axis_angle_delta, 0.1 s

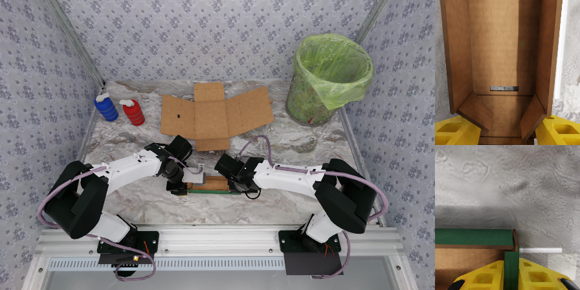R 193 -81 27, 26 1 -97, -4 -100 -2, 8. L 198 124 26, -1 -23 -97, -100 1 0, 41. Camera -112 -1 853, 50 0 -87, 0 -100 -1

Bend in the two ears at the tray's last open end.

right position: -0.2 -0.5 -0.3; rotation: -0.68 0.25 0.69 2.0; gripper: 0.3
left gripper: 3.8
